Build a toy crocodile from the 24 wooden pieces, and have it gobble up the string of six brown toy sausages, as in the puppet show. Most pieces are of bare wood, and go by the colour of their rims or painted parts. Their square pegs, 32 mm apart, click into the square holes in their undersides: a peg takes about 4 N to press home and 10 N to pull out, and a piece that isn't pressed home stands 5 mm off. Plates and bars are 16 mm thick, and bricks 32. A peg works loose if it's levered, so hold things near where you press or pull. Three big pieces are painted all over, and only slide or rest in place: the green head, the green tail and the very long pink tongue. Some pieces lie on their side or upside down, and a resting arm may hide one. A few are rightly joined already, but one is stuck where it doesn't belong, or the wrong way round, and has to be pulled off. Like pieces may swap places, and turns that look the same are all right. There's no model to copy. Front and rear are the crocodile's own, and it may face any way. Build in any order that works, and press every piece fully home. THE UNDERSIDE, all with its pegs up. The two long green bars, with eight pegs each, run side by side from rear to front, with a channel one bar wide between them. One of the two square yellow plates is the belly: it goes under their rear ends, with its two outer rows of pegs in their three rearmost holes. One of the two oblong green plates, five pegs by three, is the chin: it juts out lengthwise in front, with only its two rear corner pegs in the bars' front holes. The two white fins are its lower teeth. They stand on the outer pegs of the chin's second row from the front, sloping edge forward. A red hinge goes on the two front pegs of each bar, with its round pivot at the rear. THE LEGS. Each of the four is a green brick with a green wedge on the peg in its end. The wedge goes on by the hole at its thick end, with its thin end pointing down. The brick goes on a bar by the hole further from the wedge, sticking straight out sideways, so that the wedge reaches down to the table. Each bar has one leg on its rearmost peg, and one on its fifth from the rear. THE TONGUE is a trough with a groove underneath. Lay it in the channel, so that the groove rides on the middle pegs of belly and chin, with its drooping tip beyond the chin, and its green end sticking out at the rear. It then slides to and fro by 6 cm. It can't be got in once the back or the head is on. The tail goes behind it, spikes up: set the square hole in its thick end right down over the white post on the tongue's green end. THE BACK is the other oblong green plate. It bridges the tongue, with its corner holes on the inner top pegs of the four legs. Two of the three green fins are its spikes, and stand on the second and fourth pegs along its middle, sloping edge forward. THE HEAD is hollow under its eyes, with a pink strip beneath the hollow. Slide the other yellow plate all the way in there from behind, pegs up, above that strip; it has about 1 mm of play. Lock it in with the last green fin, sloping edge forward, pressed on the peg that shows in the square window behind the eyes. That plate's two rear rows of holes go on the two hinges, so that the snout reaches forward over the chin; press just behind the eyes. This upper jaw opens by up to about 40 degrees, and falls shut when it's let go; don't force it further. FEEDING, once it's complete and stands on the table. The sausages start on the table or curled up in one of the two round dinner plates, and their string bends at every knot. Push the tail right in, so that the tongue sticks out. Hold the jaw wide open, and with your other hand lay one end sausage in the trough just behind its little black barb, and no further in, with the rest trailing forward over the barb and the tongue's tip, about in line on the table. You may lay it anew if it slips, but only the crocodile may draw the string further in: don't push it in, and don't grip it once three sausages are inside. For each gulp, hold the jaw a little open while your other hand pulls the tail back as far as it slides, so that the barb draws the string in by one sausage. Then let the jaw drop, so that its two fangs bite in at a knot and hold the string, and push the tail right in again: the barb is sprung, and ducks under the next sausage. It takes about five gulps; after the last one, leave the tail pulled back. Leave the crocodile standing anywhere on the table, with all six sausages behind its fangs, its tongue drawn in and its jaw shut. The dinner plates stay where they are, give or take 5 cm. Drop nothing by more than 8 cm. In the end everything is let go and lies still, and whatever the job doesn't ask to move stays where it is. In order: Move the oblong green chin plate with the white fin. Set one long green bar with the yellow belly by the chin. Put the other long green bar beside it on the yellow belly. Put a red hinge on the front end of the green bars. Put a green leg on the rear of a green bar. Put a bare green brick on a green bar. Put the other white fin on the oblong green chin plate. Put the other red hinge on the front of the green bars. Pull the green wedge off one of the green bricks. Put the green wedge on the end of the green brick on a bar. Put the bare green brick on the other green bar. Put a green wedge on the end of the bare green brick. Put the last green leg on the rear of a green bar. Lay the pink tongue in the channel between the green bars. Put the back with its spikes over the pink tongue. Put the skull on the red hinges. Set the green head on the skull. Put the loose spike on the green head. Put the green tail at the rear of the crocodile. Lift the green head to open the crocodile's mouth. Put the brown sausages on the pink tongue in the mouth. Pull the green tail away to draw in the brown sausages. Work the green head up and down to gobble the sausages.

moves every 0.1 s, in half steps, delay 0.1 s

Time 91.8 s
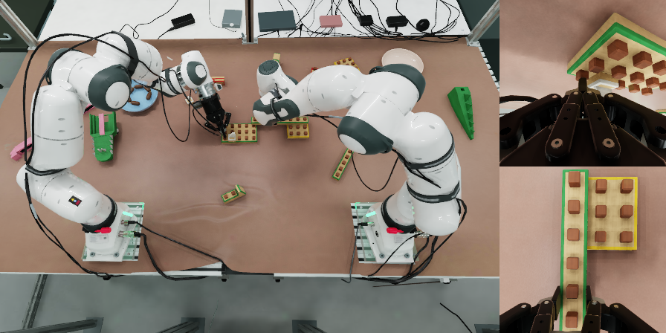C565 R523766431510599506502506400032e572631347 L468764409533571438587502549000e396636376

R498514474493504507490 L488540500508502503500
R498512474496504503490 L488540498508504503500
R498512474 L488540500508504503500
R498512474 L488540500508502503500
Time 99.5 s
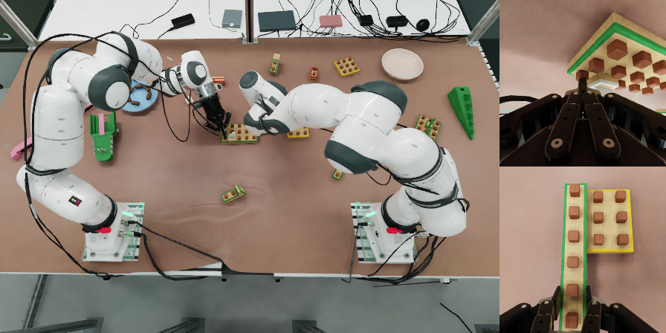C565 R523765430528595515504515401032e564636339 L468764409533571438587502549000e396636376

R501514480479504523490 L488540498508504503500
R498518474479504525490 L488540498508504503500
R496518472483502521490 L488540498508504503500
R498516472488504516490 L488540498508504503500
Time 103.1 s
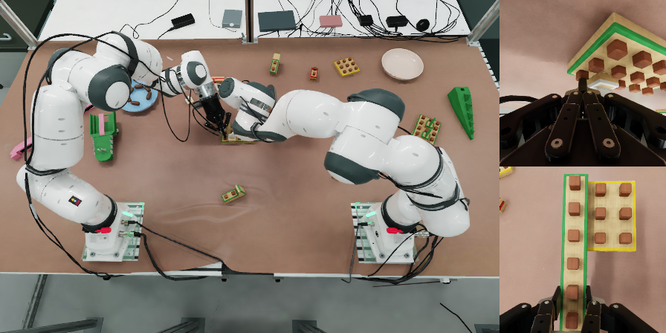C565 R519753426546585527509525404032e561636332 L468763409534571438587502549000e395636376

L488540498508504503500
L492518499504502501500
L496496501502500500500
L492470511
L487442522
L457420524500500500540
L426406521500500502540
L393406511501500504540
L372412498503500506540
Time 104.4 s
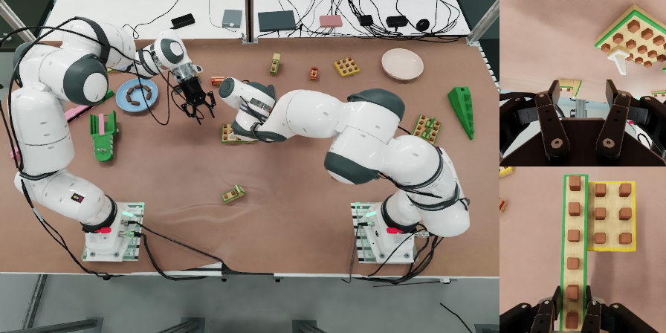C565 R519753426546585527509525404032e561636332 L448741415537568437586501552072e385625370

L456488472507508505515
L470500474505508505500
L475506479505508505500
L473504482507508505500
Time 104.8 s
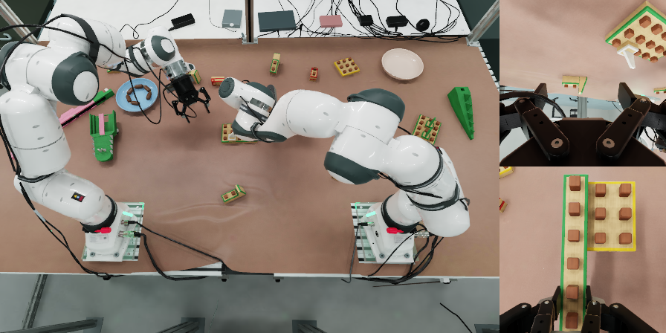C565 R519753426546585527509525404032e561636332 L445740414537568437586501552088e382622367

L478502487507506505500
L485498492507504503500
L492496497
L494498501
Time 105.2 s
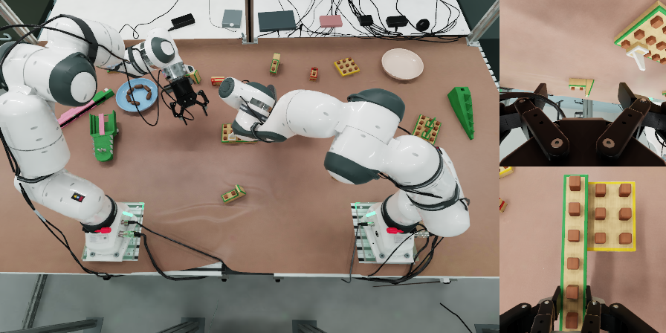C565 R519753426546585527509525404032e561636332 L442740412534570437587502549088e382621366

L498500502
L499504504
L501506504
L503504504
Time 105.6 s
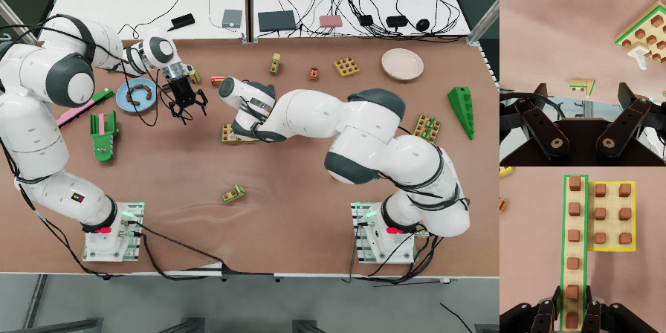C565 R519753426546585526509525404032e561636332 L442739412534571438587501549088e382620365

L503504504
L503504504
L503504504
L503504504
L503504504
L503504504
L503504504
L503502504
L503502504
L505500505
L505498503
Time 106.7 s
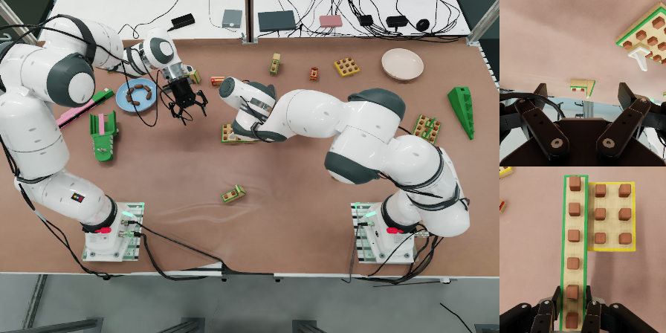C565 R519753426546585526509525404032e561636332 L442740412534571438587502549088e382620365

L503498504
hold
hold
hold
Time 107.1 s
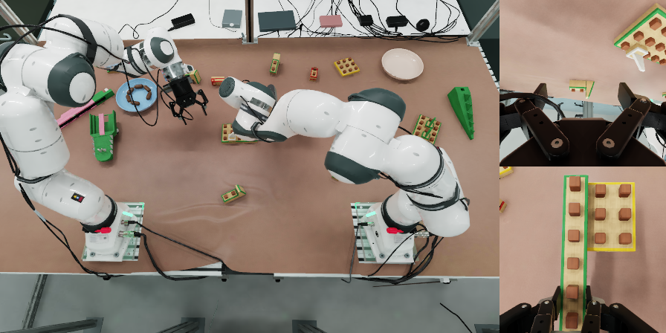C565 R519753426546585526509525404032e562636332 L442740412534571438587501549088e382620366

hold
R502508502487500508490 L522510513500500500460
R505514503472502514490 L545522530500500500460
R507520505459506522490 L565532545500500500460
R507524509449508527490 L578540554500500500460
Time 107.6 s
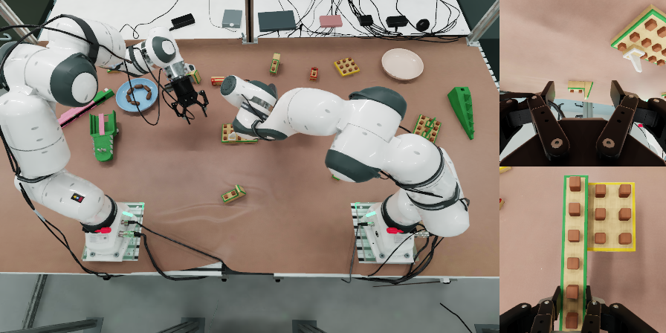C565 R521754425544588520509518402032e563635336 L445741415533572438588500548057e384623368

R504520512447510528490 L585544559498498500460
R495520511447510528490 L587544560498496500460
R489522508447510528490 L588542562498494500468
R484524504447510528490 L588538562498494500483
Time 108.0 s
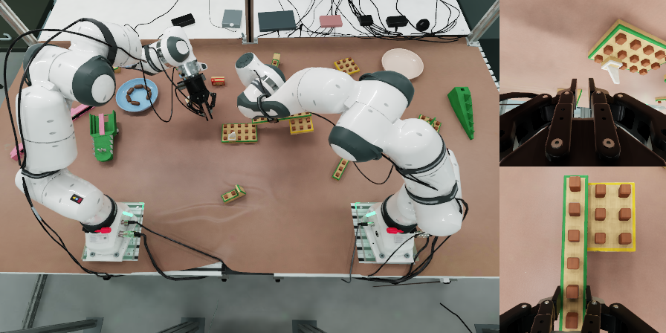C565 R525756427533594495504493400032e568635347 L456748423532572439589500546006e390632375

R482532505453508525490 L573536544498494500494
R481540509457508522490 L560538524498494500500
R477550509470506516490 L543538504496494501500
R475556508481504511490 L531536492496494501500
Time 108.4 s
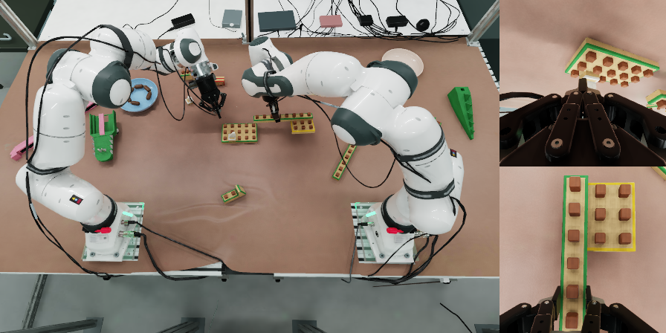C565 R526758427523594475503473404032e571637356 L464756427531573439589500545000e394640380

R473548506489504508490 L527536488498492498500
R470538500493502505490 L526534486498492498500
R472526502495502505490 L523522489498492498500
R474520504495504505490 L519514491498492498500
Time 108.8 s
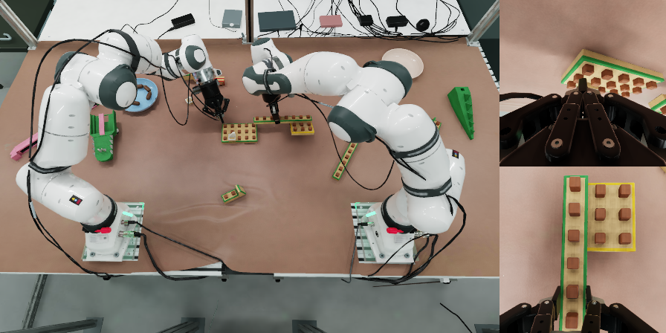C565 R525761427523593473504471404032e570640359 L466762425530572438589501545000e396644382

R479518505495504505490 L518508495500492498500
R480520505495504505490 L516506500499492496500
R485520506495504505490 L514506500499492496500
R491516509 L512512498500492498500
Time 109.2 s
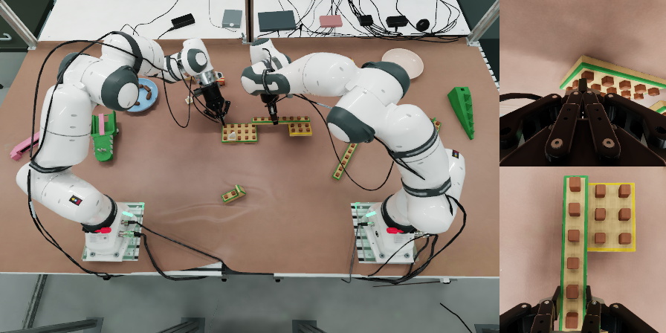C565 R523763427521593471503470405032e569642359 L466764425530573438589501545000e396645382

R495508509 L512518498500492498500
R499500504 L510524499500492498500
R498496500 L508530499500492500500
R497494496 L508536499500494500500
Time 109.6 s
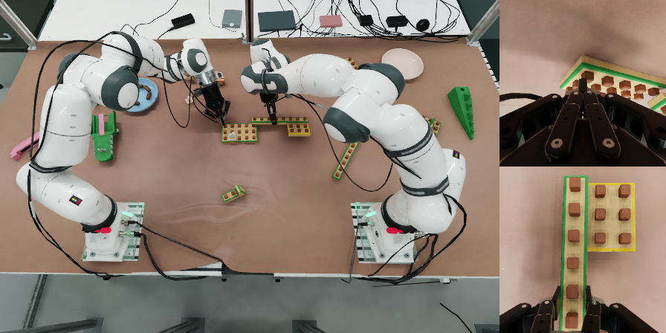C565 R523764429520593470503469405032e569644361 L466764425530573438589501545000e396645382

R499494494 L506542501500494500500
R501496494 L506544501500494500500
R501496494 L506544501500494500500
R501496494 L506544501500494500500
R501496494 L506544501500494500500
R501496494 L506544501500494500500
R501496496 L506544501500494500500
R503496495 L506544501500494500500
R503496495 L506544501500494500500
R503498495 L506544501500494500500
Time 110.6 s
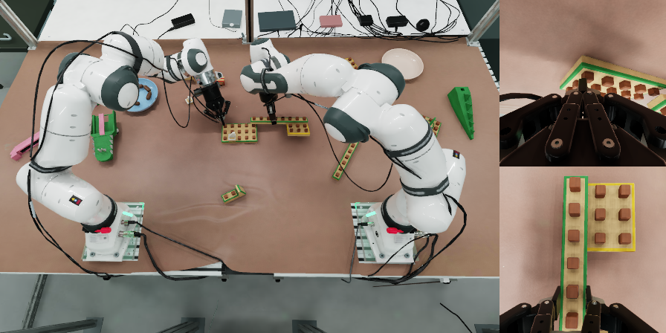C565 R522764428519593470503469405032e569644361 L466764425530573438589501545000e396645382

R503498495 L506544501500494500500
L506544501500494500500
L506544501500494500500
L506544501500494500500
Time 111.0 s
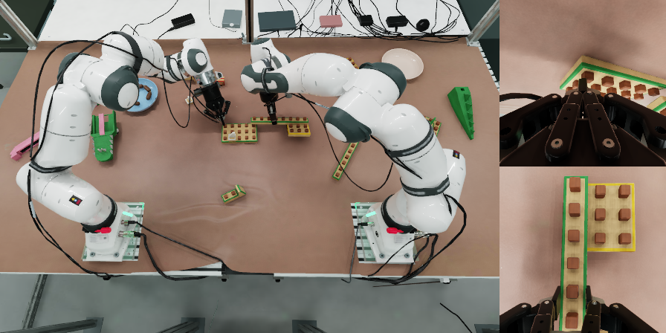C565 R523763428519593469503468405032e569644361 L466764425530573438589501545000e396645382

L506544501500494500500
R499502504 L506544501500494500500
R501502504 L506544501500494500500
R501502504 L506544501500494500500
R501502504 L506544501500494500500
R501502504 L506544501500494500500
R501502504 L506544501500494500500
R501502504 L506544501500494500500
R501502504 L506544501500494500500
L506544501500494500500
L506544501500494500500
L506544501500494500500
R502508502502498498490 L506544501500494500500
R504514501501498496490 L506544501500494500500
R504514501 L506544501500494500500
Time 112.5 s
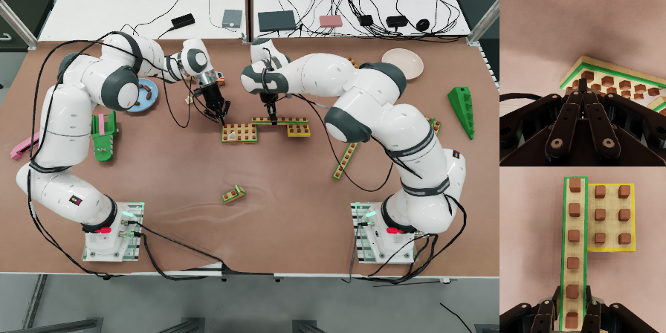C565 R523764428519593470503469405032e569643360 L466764425530573438589501545000e396645382

R505518503 L506544501500494500500
R503522506 L506544501500494500500
R503524506 L506544501500494500500
R503528506501496496490 L506544501500494500500
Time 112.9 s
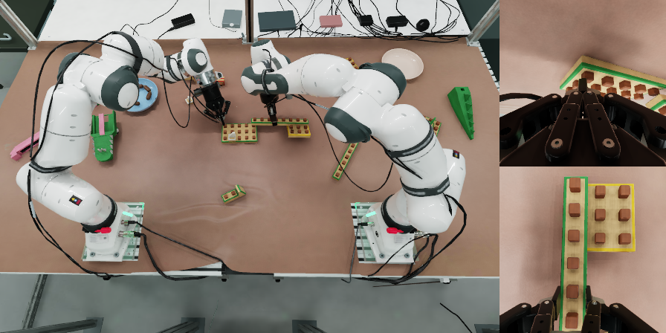C565 R523765427520593470502469405032e569644360 L466764425530573438589501545000e396645382

R503524506 L506544501500494500500
R501518506 L506544501500494500500
R501516506 L506544501500494500500
R501516506 L506544501500494500500
R501516506 L506544501500494500500
R501516506 L506544501500494500500
R501516506 L506544501500494500500
R501516506 L506544501500494500500
R501516506 L506544501500494500500
R501516506 L506544501500494500500
R499516506 L506544501500494500500
R497516507 L506544501500494500500
R495516507 L506544501500494500500
R491516505 L506544501500494500500
R489516506 L506544501500494500500
R489516506 L506544501500494500500
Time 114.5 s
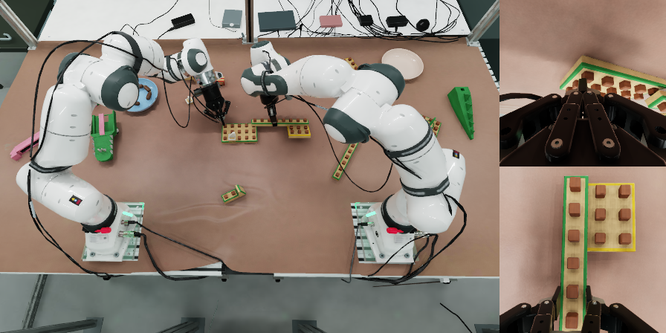C565 R523766427520593470503469405032e568644360 L466764425530573438589501545000e396645382

R488516504 L506544501500494500500
R486516504 L506544501500494500500
R486516502 L506544501500494500500
R486516500 L506544501500494500500
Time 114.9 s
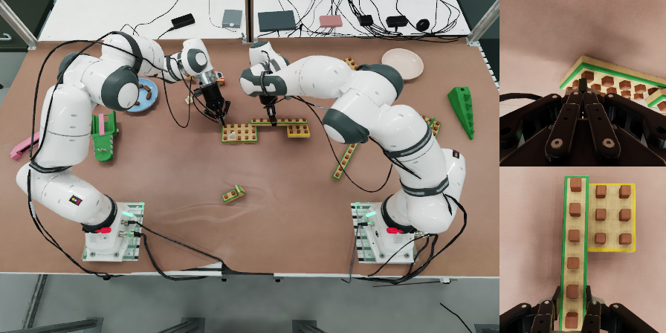C565 R522766428521593471504469405032e568645360 L466764425530573438589501545000e396645382

R484516500 L506544501500494500500
R484516498 L506544501500494500500
R484512500 L506544501500494500500
R482512501 L506544501500494500500
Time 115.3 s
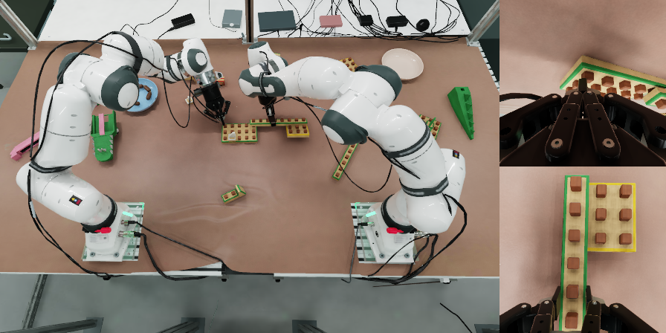C565 R522766428521593471504469405032e568646361 L466764425530573438589501545000e396645382

R480512501 L506544501500494500500
R478512501 L506544501500494500500
R478512501 L506544501500494500500
R478512499 L506544501500494500500
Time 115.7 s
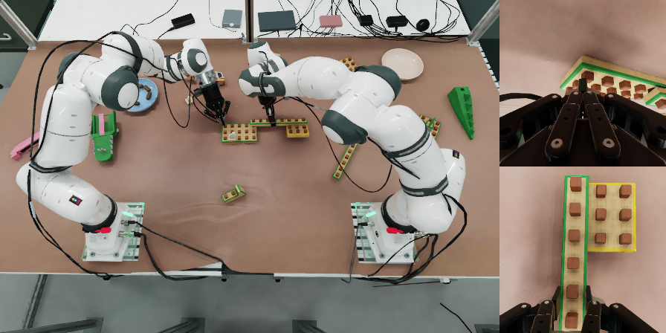C565 R522766428522593471504469405032e567646361 L466764425530573438589501545000e396645382

R478512499 L506544501500494500500
R478512499 L506544501500494500500
R478512499 L506544501500494500500
R478512499 L506544501500494500500
R478512499 L506544501500494500500
R478512499 L506544501500494500500
R478512499 L506544501500494500500
R478512499 L506544501500494500500
R482514499 L506544501500494500500
R487514496 L506544501500494500500
R491516493 L506544501500494500500
R497518490 L506544501500494500500
R496518488 L506544501500494500500
R496518486 L506544501500494500500
R498518484 L506544501500494500500
R497518482 L506544501500494500500
R497518480 L506544501500494500500
R499518478 L506544501500494500500
R499518478 L506544501500494500500
R499518478 L506544501500494500500
R499518478508502499490 L506544501500494500500
R501518478516502500490 L506544501500494500500
R501520478522502499490 L506544501500494500500
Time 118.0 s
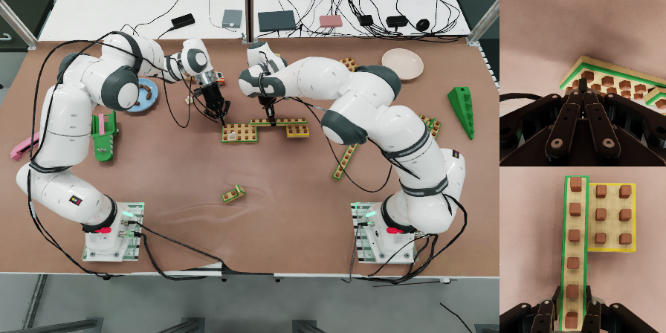C565 R522766428522594472504471404032e567645359 L466764425530573438589501545000e396645382

R501520480528502500490 L506544501500494500500
R499522480528502500490 L506544501500494500500
R499522480528502500490 L506544501500494500500
R499524482528502500490 L506544501500494500500
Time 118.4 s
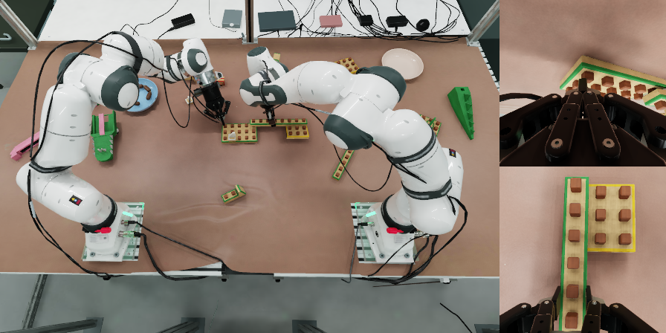C565 R522766428522596485503484401032e567640353 L466764425530573438589501545000e396645382

R500524484529500502490 L506544501500494500500
R500524486529500502490 L506544501500494500500
R500526488529500502490 L506544501500494500500
R500524488520500501490 L506544501500494500500
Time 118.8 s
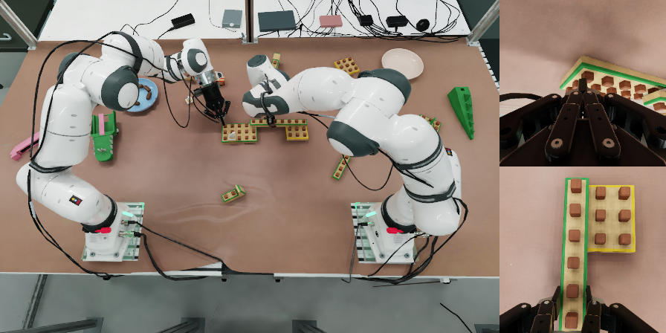C565 R522766428522598499503498400032e567636347 L466764425530573438589501545000e396645382

R500524488512500502490 L506544501500494500500
R500524488 L506544501500494500500
R500524488 L506544501500494500500
R500524488 L506544501500494500500
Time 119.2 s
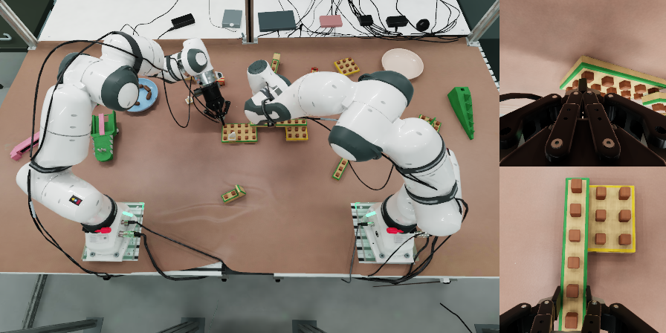C565 R522766427521598503504503400032e566635345 L466764425530573438589501545000e396645382

R500524488 L506544501500494500500
R502524488 L506544501500494500500
R500524488 L506544501500494500500
R500524488 L506544501500494500500
R502524488 L506544501500494500500
R501520492490500499490 L506544501500494500500
R501516494477500497490 L506544501500494500500
R501514492465500495490 L506544501500494500500
R499510492457500496490 L506544501500494500500
R499508490463502497490 L506544501500494502500
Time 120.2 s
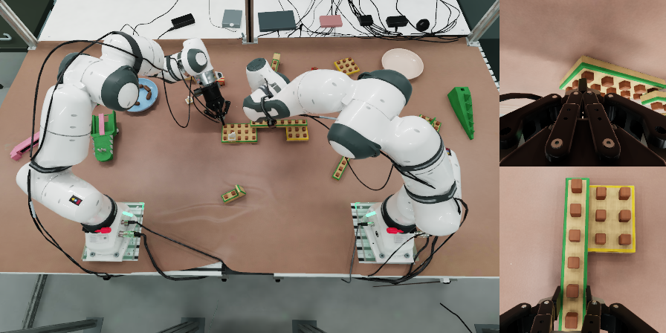C565 R522767427524597495504493400032e567637348 L466764425530573438589501545000e396645382

R498508486474502500490 L504544501500494502500
R498508484484502502490 L504544499500494502500
R497508480488502502490 L504544499500494502500
R499508476488502502490 L504544499500494502500
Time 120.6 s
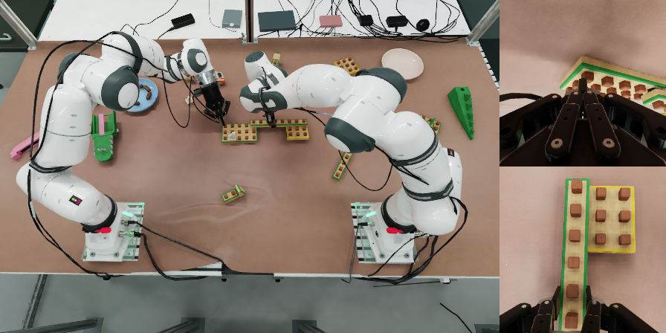C565 R522767427525596488504487401032e566639352 L466764425530573438589501545000e396645382

R498506474488502502490 L504544499500494502500
R498506472488502502490 L504544499500494502500
R497506468488502502490 L504544499500494502500
R497506468488502502490 L504544499500494502500
R497506468488502502490 L504544499500494502500
R497506468488502502490 L504544499500494502500
R497506468488502502490 L504544499500494502500
R497506468488502502490 L504544499500494502500
R497506468488502502490 L504544499500494502500
R497506468488502502490 L504544499500494502500
R497506468488502502490 L504544499500494502500
R497506468488502502490 L504544499500494502500
R497506468488502502490 L504544499500494502500
R500508472498502500490 L504544499500494502500
R500510474506500499490 L504544499500494502500
R500512474514502500490 L504544499500494502500
R501514476520502499490 L504544499500494502500
R501514478522502501490 L504544499500494502500
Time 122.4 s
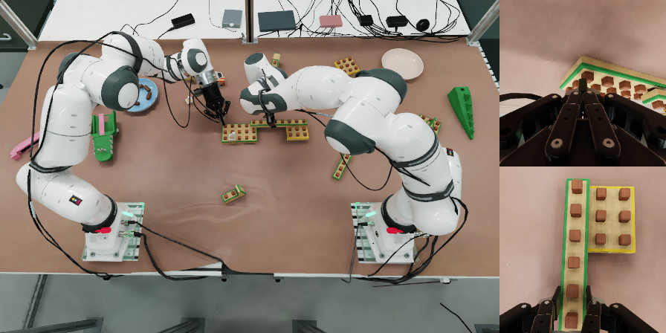C565 R522767427525597493504492400032e566639349 L466764425530573438589501545000e396645382

R501516480520502501490 L504544499500494502500
R501518482516502502490 L504544499500494502500
R502518486512502500490 L504544499500494502500
R502518486510502499490 L504544499500494502500
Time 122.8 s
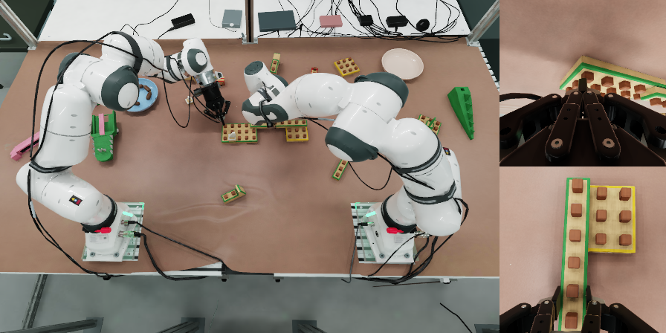C565 R522768427525597502504501400032e565637345 L466764425530573438589501545000e396645382

R502520488510502497490 L504544499500494502500
R502522488502502498490 L504544499500494502500
R502526488493502497490 L504544499500494502500
R502528488497502496490 L504544499500494502500
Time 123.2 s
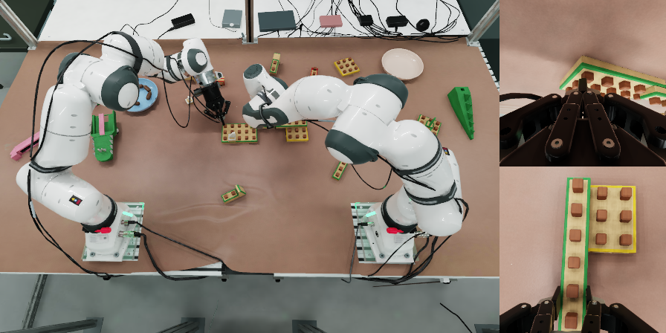C565 R522768427526596504504503400032e565637344 L466764425530573438589501545000e396645382

R502530488503502495490 L504544499500494502500
R502530488502502498490 L504544499500494502500
R502530488498502498490 L504544499500494502500
R501518492 L504544499500494502500
R501506496 L504544499500494502500
R501506496 L504544499500494502500
R501506496 L504544499500494502500
R501506496 L504544499500494502500
R501506496 L504544499500494502500
R501506496 L504544499500494502500
R501506496 L504544499500494502500
R501506496 L504544499500494502500
R501506496 L504544499500494502500
R500502498500502500514 L504544499500494502500
R500498500500500500513 L504544499500494502500
R496484499500500500513 L504544499500494502500
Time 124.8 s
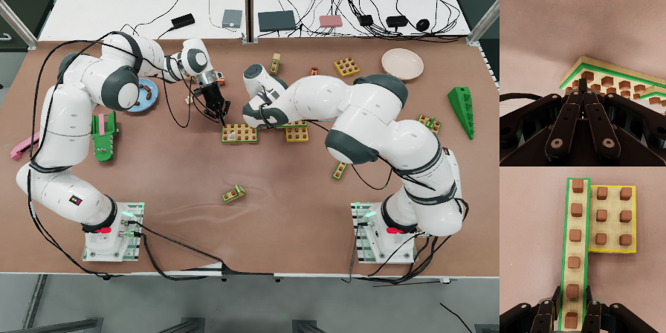C565 R522768427526596504504503400037e565637344 L466764425530573438589501545000e396645382

R492470499500500500508 L504544499500494502500
R488438498500500500540 L504544499500494502500
R486408498500500500540 L504544499500494502500
R491366493498502498540 L504544499500494502500
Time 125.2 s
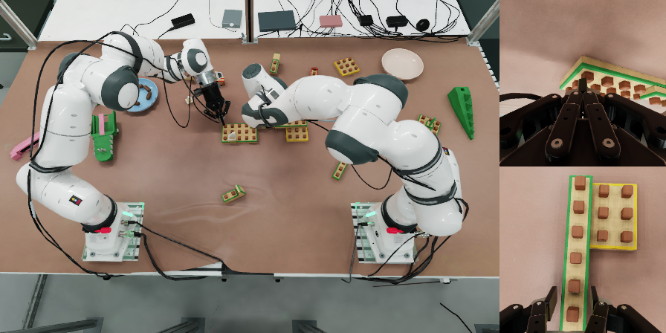C565 R520765427526596506506504400056e566635343 L466764425530573438589501545000e396645382

R495336491498504498532 L504544499500494502500
R500368488498506498519 L504544499500494502500
R506412487498506500507 L504544499500494502500
R512458488498506498500 L504544499500494502500
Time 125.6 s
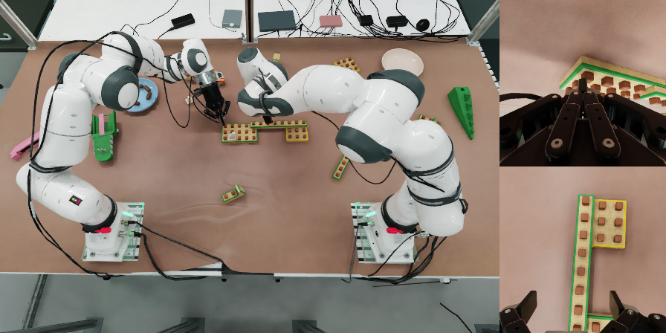C565 R517747427525597506507504400088e570630341 L466764425530573438589501545000e396645382

R517484492499506496500 L504544499500494502500
R519494491499506496500 L504544499500494502500
R517492492499506496500 L504544499500494502500
R511490492 L504544499500494502500
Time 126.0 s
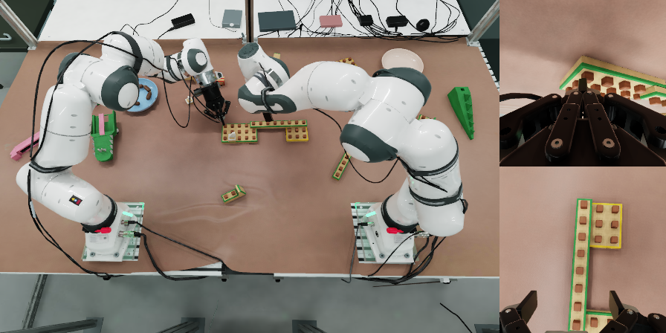C565 R518746427526597505506504400088e571628341 L466764425530573438589501545000e396645382

R507488495 L504544499500494502500
R503488495 L504544499500494502500
R501488496 L504544499500494502500
R499492496 L504544499500494502500
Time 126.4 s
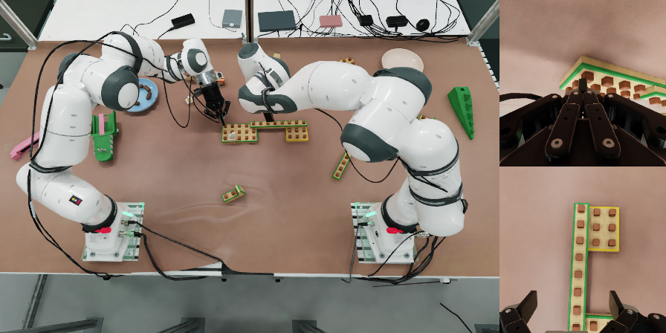C565 R519745427526596505504504400088e571628340 L466764425530573438589501545000e396645382

R500496498 L504544499500494502500
L504544499500494502500
L504544499500494502500
R500504500 L504544499500494502500
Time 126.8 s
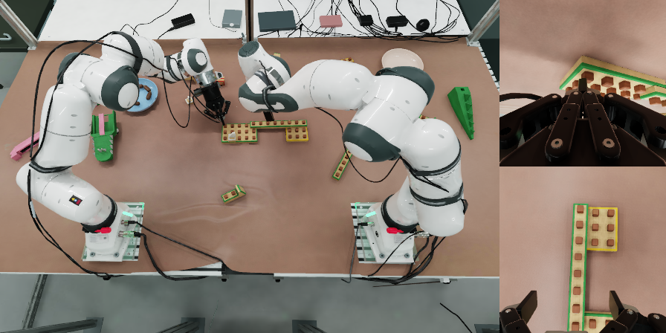C565 R519744426526596504504503400088e572627340 L466764425530573438589501545000e396645382

L504544499500494502500
L504544499500494502500
L504544499500494502500
L504544499500494502500
R503502504e500500502 L504544499500494502500
R515506504496498501500e505498507 L504544499500494502500
R531512508492494503500e514492514 L504544499500494502500
R552518509486490504500e525486523 L504544499500494502500
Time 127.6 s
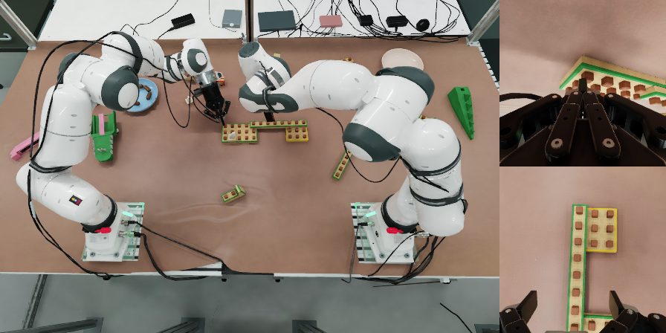C565 R520745426527596504504503400088e573627341 L466764425530573438589501545000e396645382

R572520512481484509500e541478533 L504544499500494502500
R588522510476480514500e556472540 L504544499500494502500
R597524502473476520500e569464545 L504544499500494502500
R602524494469474525500e581458543 L504544499500494502500
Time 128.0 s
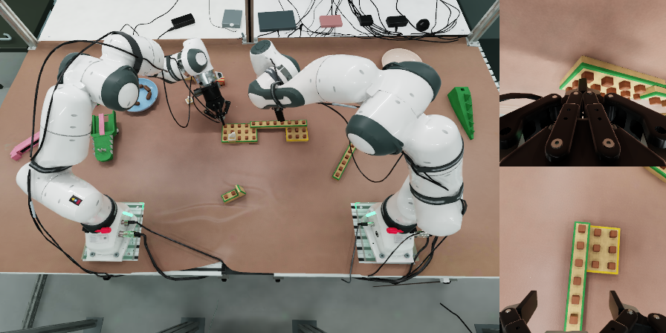C565 R534749428527596497512493401088e577625345 L466764425530573438589501545000e396645382

R607522483470472529500e590456538 L504544499500494502500
R605518473470470533500e598454533 L504544499500494502500
R606516465473468536500e602452524 L504544499500494502500
R603512457475466540500e607452513 L504544499500494502500
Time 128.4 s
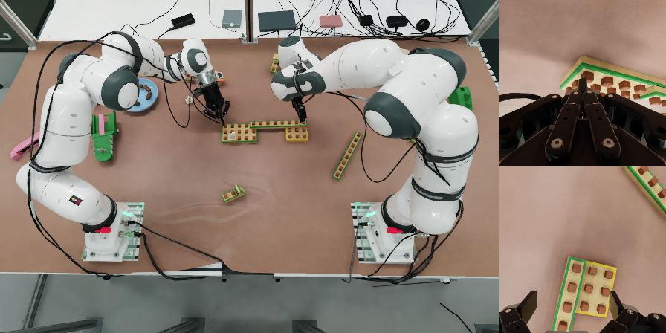C565 R553753427520597485528480406088e588619350 L466764425530573438589501545000e396645382

R600508449478464542500e607454503 L504544499500494502500
R597504444482464543500e606454491 L504544499500494502500
R593500440486464544500e604456479 L504544499500494502500
R590498439492464544500e598458468 L504544499500494502500
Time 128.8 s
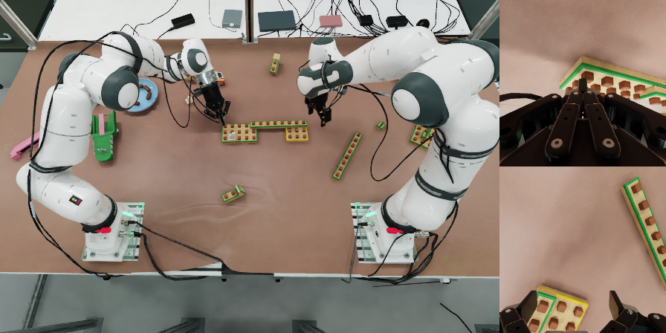C565 R572756419509597477549475416088e602614351 L466764425530573438589501545000e396645382

R586496437496466543500e593460458 L504544499500494502500
R580496436500466540500e584464450 L504544499500494502500
R576494437503468538500e575468445 L504544499500494502500
R570494440507470533500e564472440 L504544499500494502500
